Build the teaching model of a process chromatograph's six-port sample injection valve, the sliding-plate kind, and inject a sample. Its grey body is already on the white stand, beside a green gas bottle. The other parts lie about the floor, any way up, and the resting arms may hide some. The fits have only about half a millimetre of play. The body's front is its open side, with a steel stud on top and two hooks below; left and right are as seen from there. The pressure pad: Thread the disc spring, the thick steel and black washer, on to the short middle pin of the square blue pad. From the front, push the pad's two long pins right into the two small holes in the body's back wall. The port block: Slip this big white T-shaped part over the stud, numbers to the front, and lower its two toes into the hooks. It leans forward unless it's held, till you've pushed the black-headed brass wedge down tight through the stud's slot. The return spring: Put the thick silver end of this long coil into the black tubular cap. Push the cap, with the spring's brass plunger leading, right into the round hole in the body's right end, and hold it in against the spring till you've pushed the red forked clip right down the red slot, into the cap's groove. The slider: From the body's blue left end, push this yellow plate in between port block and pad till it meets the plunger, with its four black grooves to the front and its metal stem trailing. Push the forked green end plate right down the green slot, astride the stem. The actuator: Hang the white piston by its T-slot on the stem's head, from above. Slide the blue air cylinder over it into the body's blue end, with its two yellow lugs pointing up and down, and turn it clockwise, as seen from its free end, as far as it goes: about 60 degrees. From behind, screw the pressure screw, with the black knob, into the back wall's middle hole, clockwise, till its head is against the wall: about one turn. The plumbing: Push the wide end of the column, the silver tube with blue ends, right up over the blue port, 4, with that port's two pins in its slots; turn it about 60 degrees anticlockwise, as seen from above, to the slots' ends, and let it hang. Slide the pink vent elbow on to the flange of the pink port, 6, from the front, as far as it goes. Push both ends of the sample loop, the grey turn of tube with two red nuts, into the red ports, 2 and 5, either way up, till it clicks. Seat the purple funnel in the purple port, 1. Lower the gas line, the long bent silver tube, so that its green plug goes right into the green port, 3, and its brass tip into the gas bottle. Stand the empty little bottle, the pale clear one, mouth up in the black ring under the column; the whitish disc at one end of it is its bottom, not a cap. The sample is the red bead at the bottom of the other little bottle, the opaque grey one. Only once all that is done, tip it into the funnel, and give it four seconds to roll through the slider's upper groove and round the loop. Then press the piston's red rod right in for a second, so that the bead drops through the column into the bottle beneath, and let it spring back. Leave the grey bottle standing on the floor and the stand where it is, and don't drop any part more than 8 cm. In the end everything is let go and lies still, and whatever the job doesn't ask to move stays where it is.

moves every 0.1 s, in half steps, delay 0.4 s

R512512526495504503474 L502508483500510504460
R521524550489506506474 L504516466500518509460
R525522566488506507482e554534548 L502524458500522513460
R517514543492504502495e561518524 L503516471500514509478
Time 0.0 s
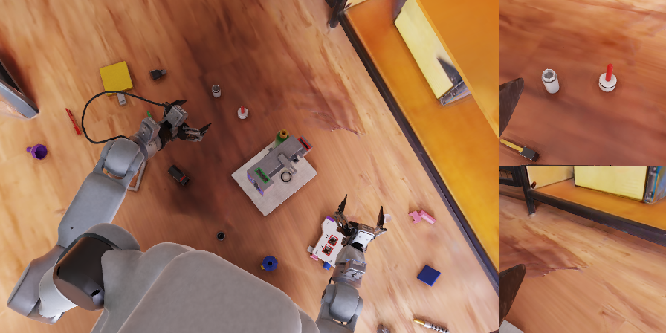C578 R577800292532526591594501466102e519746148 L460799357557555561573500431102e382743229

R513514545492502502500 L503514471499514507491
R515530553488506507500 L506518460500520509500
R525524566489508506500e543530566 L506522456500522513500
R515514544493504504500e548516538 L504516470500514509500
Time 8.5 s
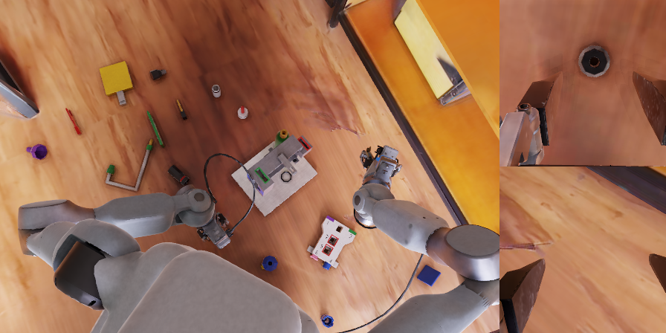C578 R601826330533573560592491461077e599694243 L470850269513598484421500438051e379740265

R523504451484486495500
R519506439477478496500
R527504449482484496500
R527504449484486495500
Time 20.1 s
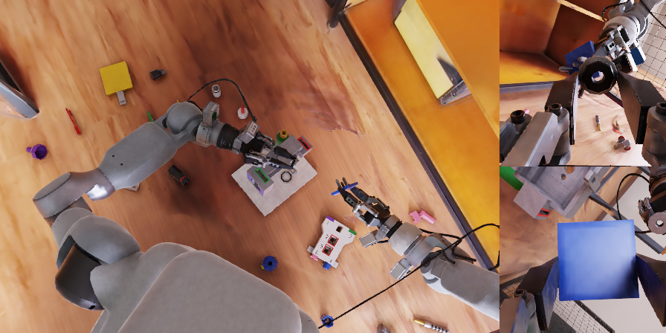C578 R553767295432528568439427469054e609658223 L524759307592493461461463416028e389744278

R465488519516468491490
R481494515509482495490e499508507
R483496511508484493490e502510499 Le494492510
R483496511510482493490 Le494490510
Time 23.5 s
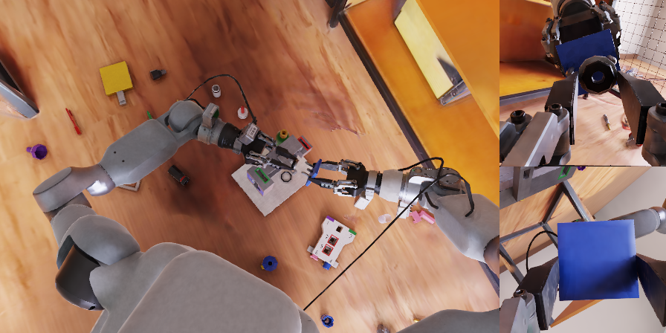C578 R533760302406525522468446422054e605665237 L524758306590492458457477413028e390743281

R500502500489498508490 L505502502530504484490e511492528
R497502499489498506490 L505506502530506484490
R497500499489498506490 L504504500532506483490
R496500500493498504490 L505504502518502490490
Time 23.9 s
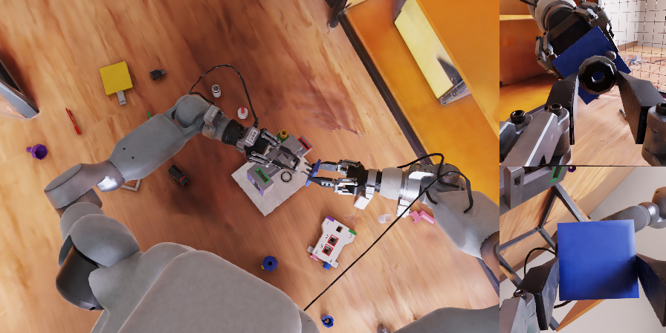C578 R532760302404522519471439427054e604668238 L525758306587491452452504412028e395744283

Re504510495
Re505508493
hold
hold
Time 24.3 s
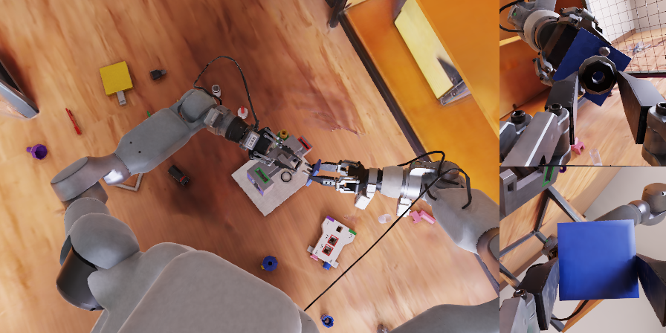C578 R533760302403520517474432431054e604670240 L526759306584491447451528418028e398744287

hold
hold
hold
L505500497499502503490
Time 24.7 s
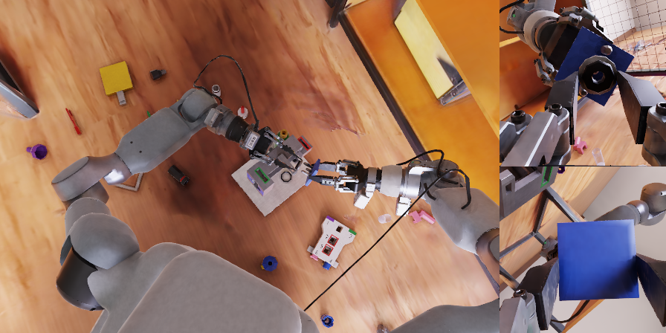C578 R532760302403519516475432431054e604671239 L527759306584492447451529418028e398744287

L511498494
L514498492
L515500490e501494511
L511500492e498492513
L506500494
L506500494
L507500496
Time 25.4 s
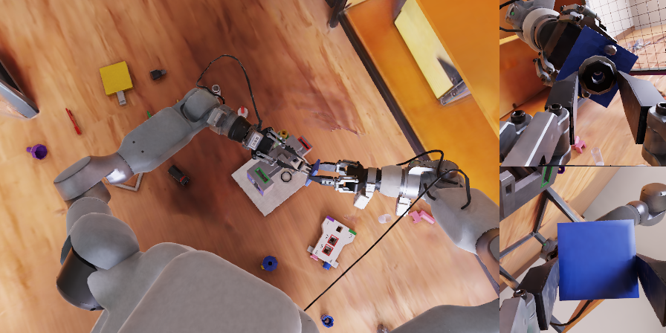C578 R532761302403519516475432432054e604671239 L529759305584492446450528418028e399744287

L508500493
L508500493
L508500493
L504498495e498494508
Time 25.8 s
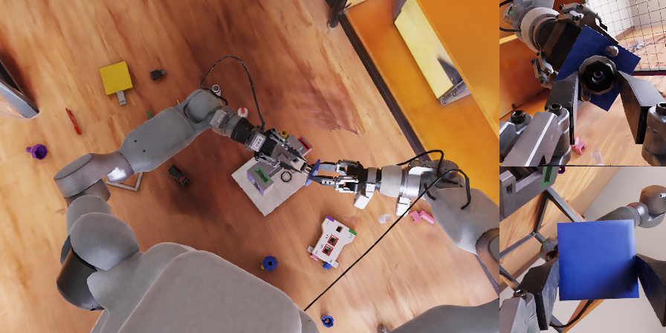C578 R532761302403519516475432432054e604671239 L530759304584493446450528418028e399744289

Le496492509
hold
hold
hold
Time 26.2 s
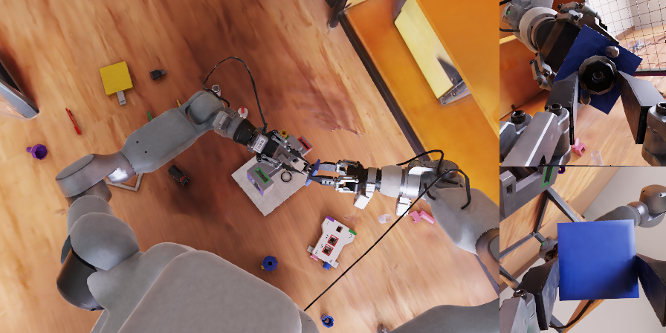C578 R532761302403519516475432432054e604671239 L531759304584492446450528418028e400744289

L504500498
L507500496498498501490
L509502495
L508502493497498499490
L504502495
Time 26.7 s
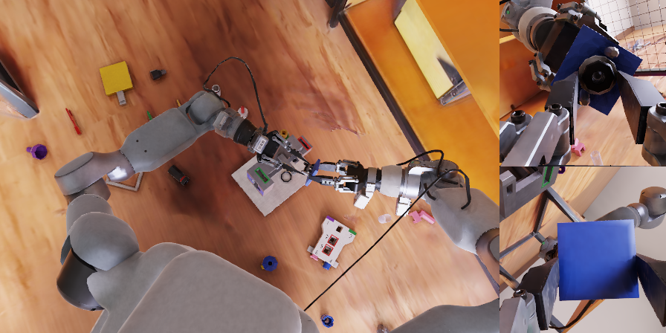C578 R532761302403519516475432432054e604671239 L531759303584493446450528418028e399743290

hold
hold
hold
hold
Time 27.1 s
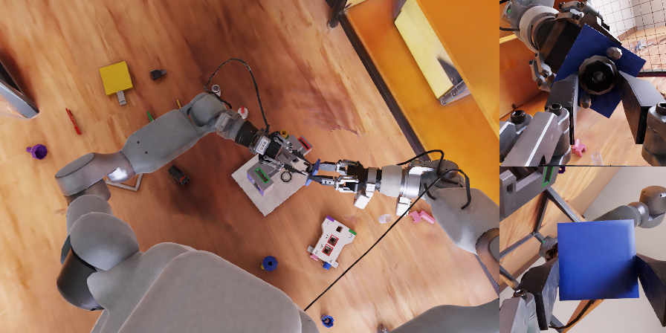C578 R532761303403519516475432432054e604671239 L533760303585492447451527417028e400744289

hold
hold
L500500500500500500514
L500500500500500500506
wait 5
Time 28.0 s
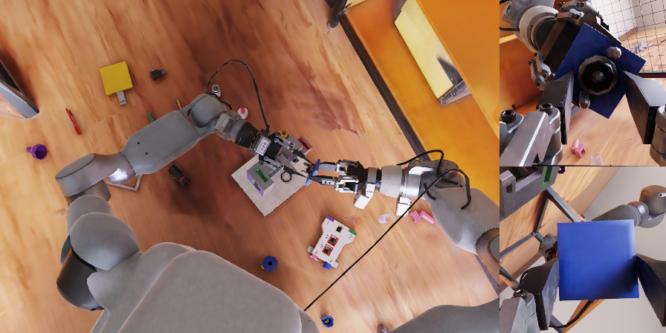C578 R532761302403519516475432432054e604671239 L533760303585492448451527417035e400744289

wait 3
L489498506
L477496512
L455500527502500504500
L440504537505500504500
Re507508487 L436506542506498506500
Re508510486 L446524539512500514500
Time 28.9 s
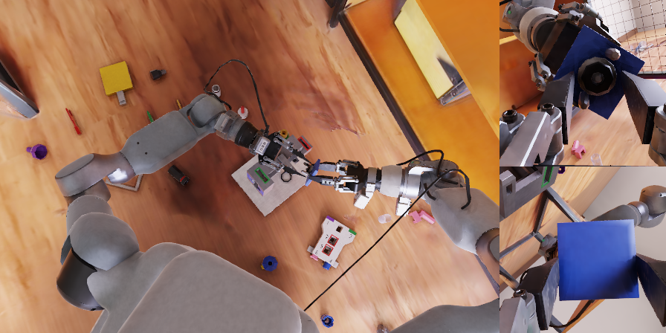C578 R532761302403519516475432432054e604671239 L532759303585491447451527417034e399743289

R502498504 L451542536520502521500
L464534531517500518500
R505524497509506491490 L463534529517500518500
R511548494516510484490 L460540531520502521500
